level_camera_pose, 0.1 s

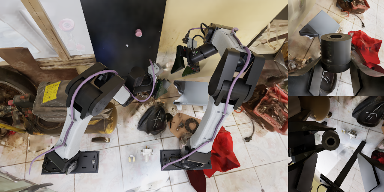R 209 647 395, -57 82 5, 82 56 15, 77. L 145 721 347, 90 28 34, 43 -34 -84, 48. Camera 1179, 6 92 38, 100 -7 0
R552662349443582505582556515077 L536680337590528534543466416048

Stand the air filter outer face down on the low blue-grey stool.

R549663347439579502578560514076 L538678339591523535541470414005
